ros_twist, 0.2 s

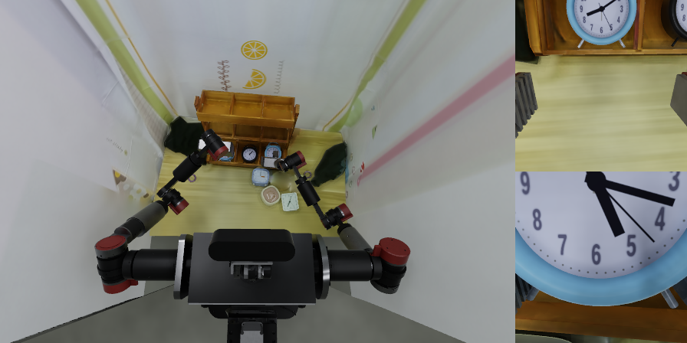R 496 -96 48, 43 8 -90, -5 -99 -11, 70. L 474 160 184, 16 -2 -99, -9 -100 0, 70. Camera 28 -3 1267, 32 -1 -95, 0 -100 1

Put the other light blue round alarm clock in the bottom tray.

right_twist: {linear: {x: -0.021, y: 0.000, z: -0.039}, angular: {x: -0.01, y: 0.09, z: 0.04}}
right_gripper: {position: 0.056}
left_twist: {linear: {x: 0.000, y: 0.000, z: 0.000}, angular: {x: 0.00, y: 0.00, z: 0.00}}
left_gripper: {position: 0.070}
